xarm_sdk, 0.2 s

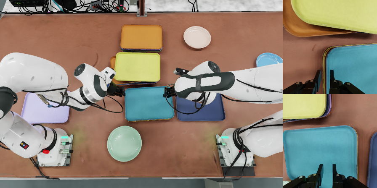R 247 -134 109, -1 44 -90, 1 -90 -44, 22. L 270 135 67, 2 -44 -90, 6 -90 44, 21. Camera -102 10 1043, 36 1 -93, 0 -100 -1
right.set_servo_cartesian([247.2, -134.1, 108.9, -153.9, 0.0, 0.9])
right.set_gripper_position(207)
left.set_servo_cartesian([269.6, 135.2, 67.0, 154.0, 0.7, 3.7])
left.set_gripper_position(202)

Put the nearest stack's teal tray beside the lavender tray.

right.set_servo_cartesian([247.1, -134.0, 108.9, -153.9, 0.0, 0.8])
right.set_gripper_position(209)
left.set_servo_cartesian([271.5, 126.5, 54.2, 154.2, 0.1, 4.5])
left.set_gripper_position(207)
